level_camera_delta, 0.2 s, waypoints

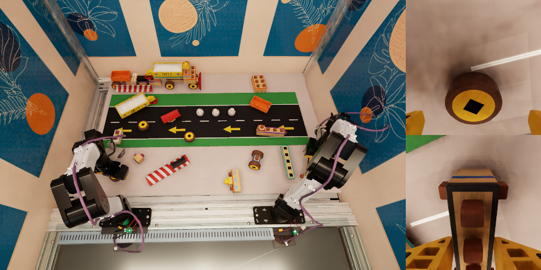R 477 892 406, -2 100 -3, 94 1 -33, 31. L -381 905 333, 1 100 -2, 97 -1 -24, 85. Camera 943, 0 87 50, 100 0 0

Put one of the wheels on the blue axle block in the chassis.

R500500500500500500469 L498512501500500501501
